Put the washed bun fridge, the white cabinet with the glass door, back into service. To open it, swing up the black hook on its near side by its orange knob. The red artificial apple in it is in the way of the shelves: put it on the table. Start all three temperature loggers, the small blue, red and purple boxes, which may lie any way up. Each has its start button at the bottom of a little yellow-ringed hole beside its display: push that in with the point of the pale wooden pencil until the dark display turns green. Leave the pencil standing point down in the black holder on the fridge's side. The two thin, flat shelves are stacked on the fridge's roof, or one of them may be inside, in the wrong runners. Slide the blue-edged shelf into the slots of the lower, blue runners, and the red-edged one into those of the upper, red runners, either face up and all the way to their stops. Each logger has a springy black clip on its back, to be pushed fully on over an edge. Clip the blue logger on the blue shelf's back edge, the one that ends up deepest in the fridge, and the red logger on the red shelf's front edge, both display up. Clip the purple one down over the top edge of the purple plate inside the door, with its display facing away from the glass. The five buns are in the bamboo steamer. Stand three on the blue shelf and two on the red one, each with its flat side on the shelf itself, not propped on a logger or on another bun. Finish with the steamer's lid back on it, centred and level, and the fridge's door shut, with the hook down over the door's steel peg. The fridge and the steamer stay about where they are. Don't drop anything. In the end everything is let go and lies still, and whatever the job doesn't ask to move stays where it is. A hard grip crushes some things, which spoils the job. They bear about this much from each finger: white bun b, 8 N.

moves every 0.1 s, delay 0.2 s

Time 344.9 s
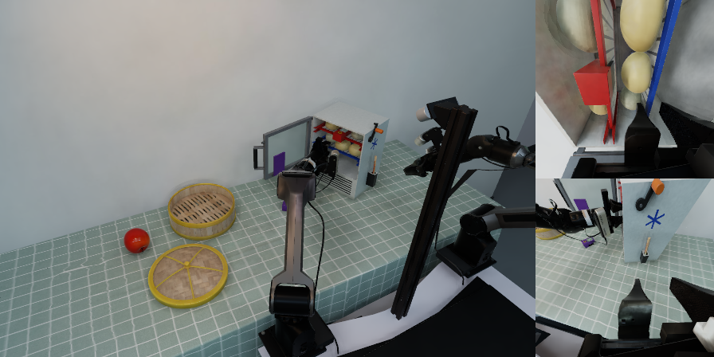C534 R608661497450567555574500567052 L552673547554502584499600498034

L476488476496496493506
L485487484492494487500
L493486491490492483500
L496487497488491481500
L498491498486491481500
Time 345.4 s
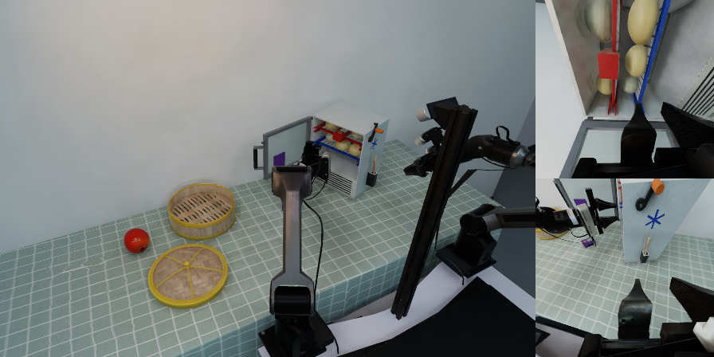C534 R608661497450567555574500567052 L543671540549504587510599490039

L498494497485490481507
L496497496485490481507
L495498496485490480500
L494499496486490480500
L493500495486490480500
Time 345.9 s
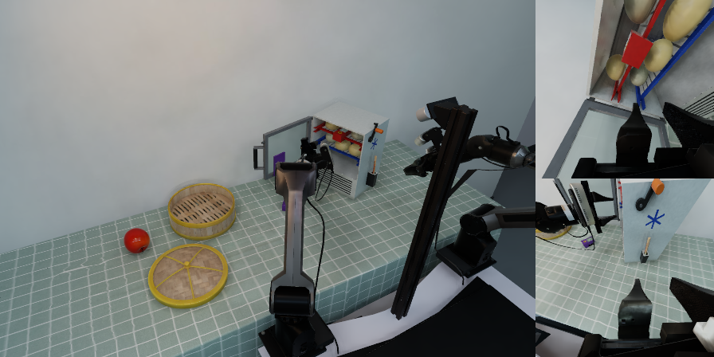C534 R608661497450567555574500567052 L541669540538510592537590475045

L493501494486490480500
L493501493486490480506
L493502492486489480506
L493503491487489480500
L493504491487489480500
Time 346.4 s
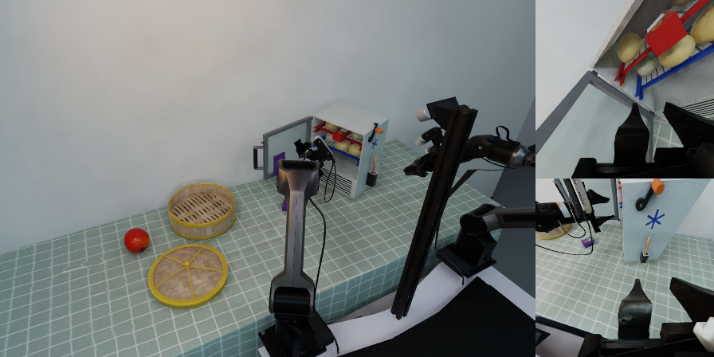C534 R608661497450567555574500567052 L537669539527519594563570468051

L493504490487490480500
L493505490487490480500
L494505489488489480506
L494506489488489480506
L495507488488489480500
